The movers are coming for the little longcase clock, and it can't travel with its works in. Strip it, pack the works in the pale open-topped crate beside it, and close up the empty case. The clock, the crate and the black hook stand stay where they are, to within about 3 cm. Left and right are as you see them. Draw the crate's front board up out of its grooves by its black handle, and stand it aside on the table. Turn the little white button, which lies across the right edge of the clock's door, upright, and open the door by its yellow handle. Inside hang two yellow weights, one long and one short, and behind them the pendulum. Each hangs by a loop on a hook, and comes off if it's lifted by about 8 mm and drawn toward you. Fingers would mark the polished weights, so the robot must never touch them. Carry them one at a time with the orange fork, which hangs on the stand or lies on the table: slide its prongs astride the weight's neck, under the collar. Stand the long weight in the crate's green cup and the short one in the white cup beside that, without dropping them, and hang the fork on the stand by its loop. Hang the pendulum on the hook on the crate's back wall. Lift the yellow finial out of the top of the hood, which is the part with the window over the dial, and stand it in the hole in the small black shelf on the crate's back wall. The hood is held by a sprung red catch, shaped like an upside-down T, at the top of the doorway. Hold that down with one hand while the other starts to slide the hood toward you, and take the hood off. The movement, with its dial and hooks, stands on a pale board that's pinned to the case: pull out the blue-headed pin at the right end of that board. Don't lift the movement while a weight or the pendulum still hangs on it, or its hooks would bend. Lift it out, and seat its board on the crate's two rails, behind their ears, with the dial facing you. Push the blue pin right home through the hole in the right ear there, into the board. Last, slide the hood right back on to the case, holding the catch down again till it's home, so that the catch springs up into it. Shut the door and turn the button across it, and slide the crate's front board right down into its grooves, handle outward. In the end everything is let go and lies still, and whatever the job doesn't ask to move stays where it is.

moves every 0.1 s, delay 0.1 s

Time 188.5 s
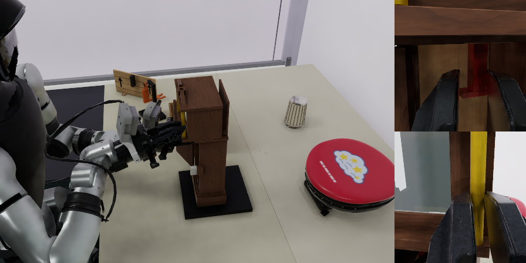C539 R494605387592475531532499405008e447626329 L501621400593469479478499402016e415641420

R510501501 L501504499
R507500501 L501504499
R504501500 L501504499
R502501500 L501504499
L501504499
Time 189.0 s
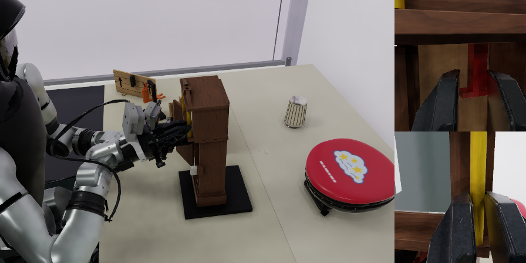C539 R496605387592475531532500405008e448625329 L501621400593469479478499402016e415641420

L501504499
L501504499
L501504499
L501504499
L501499500
L501495500
R502501500 L500491500
L500487500
L500488500
L500491500
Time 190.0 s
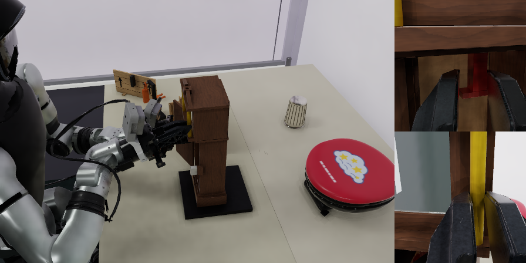C539 R496605387592475531532500405008e448625329 L501619400594472479478500402016e416641420

L500494500
L500495500
L500495500
L500495500
L500495500
L500495500
L500495500
L500495500
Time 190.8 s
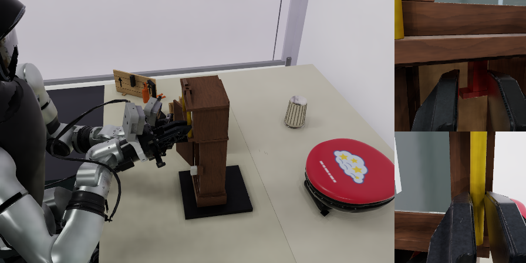C539 R496605387592475531532500405008e448625329 L501618400594472479478500403016e416641421

L500496500
L500497500
R501501500500501501514 L500497500499500499506
R501501500500501501510 L500497500499500499506
R501501500500501501508 L500496500
L500496500
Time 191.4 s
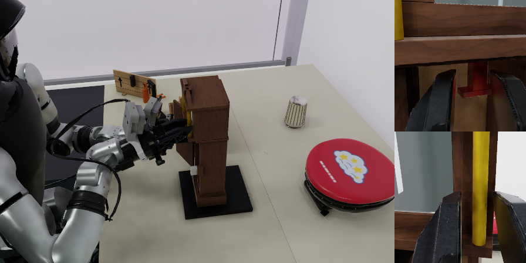C539 R496605388592475531532500405018e448625330 L501619400594473479478499403021e415641421

L500496500
R501500499 L499496500
L491499502
L483502503
R495502497 L475503507500500499500
R488504495 L471500509501501499500
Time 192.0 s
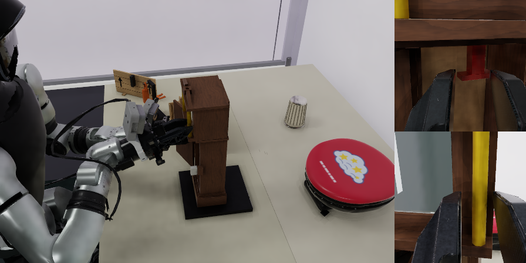C539 R496605388592476530531500405018e447626329 L497622401594475479478498403021e411641423

R483505494 L468495516502503503500
R482506494 L468493521502505507500
R487504496 L477491518501504506500
R490503492498496501540 L480491522500506506479
R492504487497492502540 L480494529501509507479
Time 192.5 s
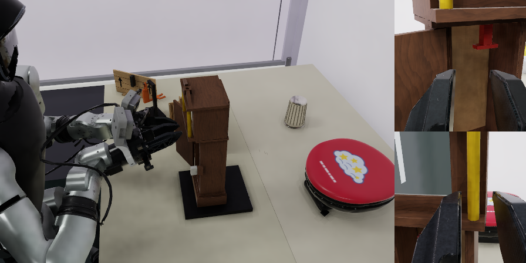C539 R490606385592476531532500405031e444625325 L486621408595484472471500404010e400639431

R494503488499492502528 L484495525501507506490
R494501485500487503509 L489493527501510504500
R494501479499482505500 L492494532502514504500
R495503471498479506500 L493497544503516506500
R493500474500477506500 L494496547502516506500
